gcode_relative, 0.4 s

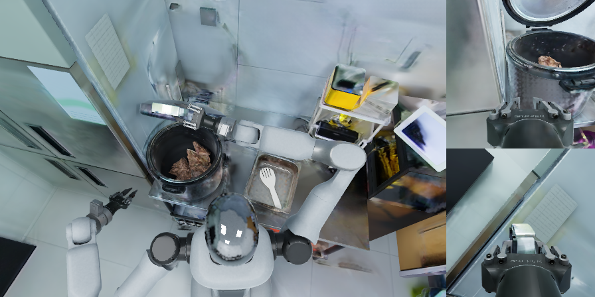R 479 199 641, 36 93 11, 70 -35 63, 44. L 300 450 285, 76 -33 -55, -40 -92 0, 28. Camera -149 11 1374, 52 0 -85, -3 -100 -2

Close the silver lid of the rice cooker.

T1 G91 G1 X-41.4 Y10.5 Z-35.1 A-2.1 B-6.9 C0.3 S38.6
T2 G91 G1 X0.0 Y0.0 Z0.0 A0.0 B0.0 C0.0 S28.2
